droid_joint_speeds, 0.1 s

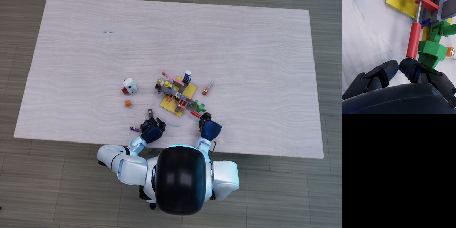R joints 8 -5 29 -8 -63 40 -41, 231 -119 32, 52 21 -83, 85 -24 47, 0, tips -14 87 123, -12 93 121, -51 51 54. L joints -28 47 -97 15 93 67 28, 225 123 16, 84 18 -50, 22 -98 2, 42, tips 5 57 128, 5 109 134, 43 43 56. Camera 31 27 996, 23 1 -97, 3 -100 0

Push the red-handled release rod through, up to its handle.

[0.00, 0.00, 0.00, 0.00, 0.00, 0.00, 0.00, 1.00, 0.000, 0.000, 0.000, 0.000, 0.000, 0.000, 0.000, 0.000, 0.000, -0.01, -0.04, 0.04, 0.08, -0.10, -0.06, 0.10, 0.59, 0.000, 0.000, 0.000, 0.000, 0.000, 0.000, 0.000, 0.000, 0.000]
